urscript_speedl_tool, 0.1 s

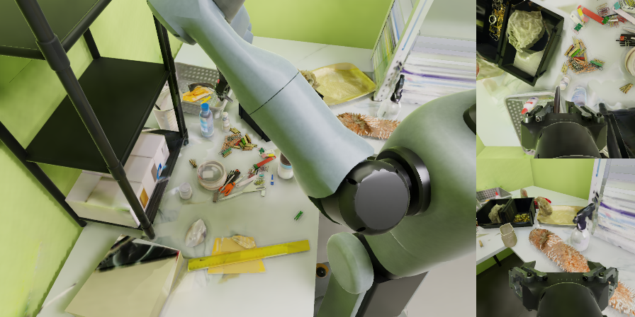R 596 747 675, -46 57 68, 84 4 53, 103. L -49 700 784, -12 93 34, -48 25 -84, 24. Camera 875, 0 80 60, 100 0 0

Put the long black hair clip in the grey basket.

speedl(in_tool([0.000, 0.000, 0.000, 0.00, 0.00, 0.00]), a=5) # right
rq_move(0) # right
speedl(in_tool([-0.067, -0.055, 0.064, -0.06, 0.00, -0.17]), a=5) # left
rq_move(255) # left
